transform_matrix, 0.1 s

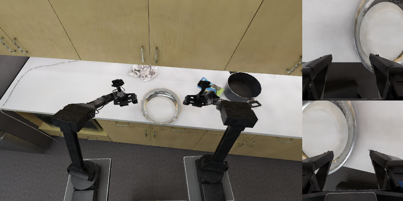R 412 -281 162, 37 30 -88, -2 -94 -33, 65. L 436 93 164, 31 -35 -88, -3 -93 36, 65. Camera -95 -22 1078, 51 -1 -86, -5 -100 -1
right matrix: 0.928 -0.023 0.372 0.412 -0.141 -0.945 0.296 -0.281 0.345 -0.327 -0.880 0.162; gripper: 0.065
left matrix: 0.951 -0.032 0.309 0.436 0.082 -0.933 -0.351 0.093 0.299 0.359 -0.884 0.164; gripper: 0.065

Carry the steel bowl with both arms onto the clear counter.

right matrix: 0.930 -0.025 0.367 0.417 -0.150 -0.937 0.316 -0.282 0.336 -0.349 -0.875 0.157
left matrix: 0.957 -0.043 0.288 0.438 0.071 -0.926 -0.371 0.079 0.283 0.375 -0.883 0.160
